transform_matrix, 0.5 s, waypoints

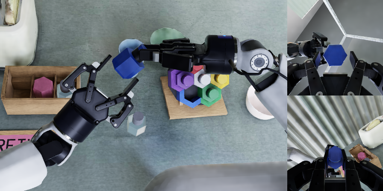R 407 57 320, 16 98 -14, 82 -22 -54, 27. L 394 101 284, 54 -67 52, 47 75 47, 68. Camera -24 178 845, 53 -17 -83, -11 -99 13
right matrix: 0.554 0.816 0.165 0.407 0.028 -0.216 0.976 0.057 0.832 -0.536 -0.143 0.320; gripper: 0.027
left matrix: 0.698 0.474 0.537 0.394 0.007 0.745 -0.667 0.101 -0.716 0.469 0.517 0.284; gripper: 0.068

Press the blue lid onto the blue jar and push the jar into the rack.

right matrix: 0.419 0.873 0.248 0.401 0.110 -0.320 0.941 0.016 0.901 -0.367 -0.230 0.296; gripper: 0.000
left matrix: 0.760 0.447 0.472 0.373 0.068 0.667 -0.742 0.137 -0.647 0.596 0.476 0.250; gripper: 0.040
